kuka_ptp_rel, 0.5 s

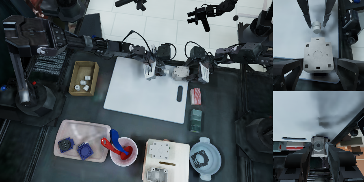R joints 30 25 14 -68 18 86, -220 44 57, -6 70 -71, -100 -8 1, 21. L joints -52 11 38 73 37 -116, -231 137 52, 5 -70 -72, -100 -6 -1, 53. Camera 153 -24 769, -34 -5 -94, -15 99 0

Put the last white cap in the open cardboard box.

R: PTP_REL {A1 6.03, A2 -13.49, A3 13.63, A4 14.31, A5 7.82, A6 -6.06}
R: GRIP(3.9)
L: PTP_REL {A1 -0.04, A2 -3.07, A3 0.01, A4 -1.80, A5 0.55, A6 0.62}
L: GRIP(39.7)
